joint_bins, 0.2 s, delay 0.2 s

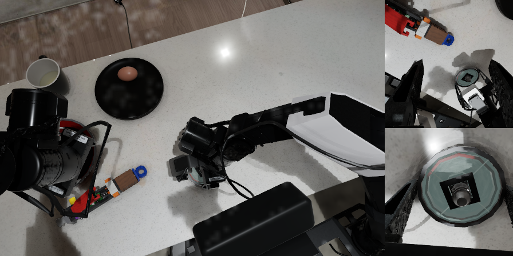R joints 48 118 -81 27 -6 -33, 286 -24 24, 6 24 -97, 98 -22 0, 88. L joints -29 105 -123 79 12 -70, 360 199 221, 21 -8 -97, 67 -71 21, 66. Camera 186 51 718, 29 -13 -95, -41 -91 0

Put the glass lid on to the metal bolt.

128 128 128 128 128 128 117 128 128 128 128 128 128 168
